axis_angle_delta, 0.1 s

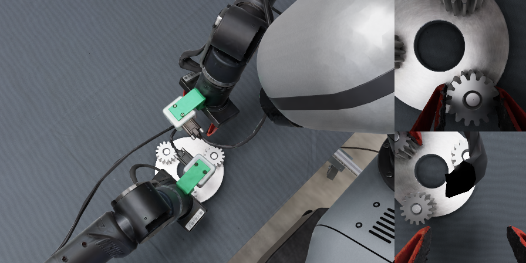R 304 6 91, 4 33 -94, 100 -10 0, 61. L 226 122 27, 2 -34 -94, -100 -7 0, 42. Camera 122 193 805, 22 -22 -95, -70 -71 0

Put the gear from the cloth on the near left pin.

right position: 0.0 0.0 0.0; gripper: 6.2
left gripper: 3.2
